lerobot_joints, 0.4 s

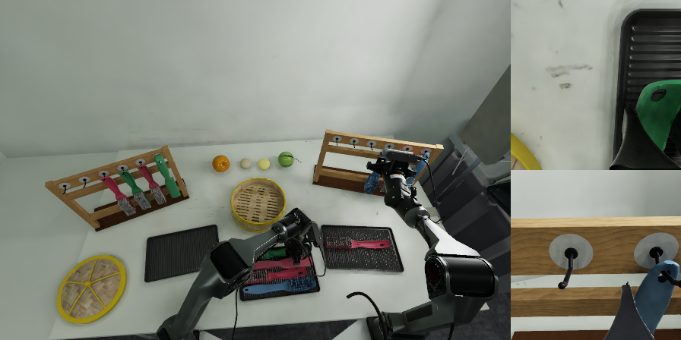R joints -7 93 -57 29 -19 -26, 480 -396 257, 93 -28 -24, -29 -96 0, 39. L joints -54 126 -98 2 66 34, 259 -52 28, -1 2 -100, -100 -3 1, 28. Camera -71 74 926, 62 -2 -79, -6 -100 -2
{"right_j1.pos": -7.4, "right_j2.pos": 92.7, "right_j3.pos": -56.9, "right_j4.pos": 29.2, "right_j5.pos": -19.4, "right_j6.pos": -26.2, "right_grip.pos": 39, "left_j1.pos": -53.5, "left_j2.pos": 126.1, "left_j3.pos": -97.5, "left_j4.pos": 1.5, "left_j5.pos": 66.3, "left_j6.pos": 33.9, "left_grip.pos": 28}

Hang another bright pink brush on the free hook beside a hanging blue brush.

{"right_j1.pos": -6.5, "right_j2.pos": 85.9, "right_j3.pos": -49.1, "right_j4.pos": 30.2, "right_j5.pos": -19.9, "right_j6.pos": -26.4, "right_grip.pos": 39, "left_j1.pos": -53.3, "left_j2.pos": 114.3, "left_j3.pos": -92.0, "left_j4.pos": 4.1, "left_j5.pos": 67.1, "left_j6.pos": 32.7, "left_grip.pos": 12}
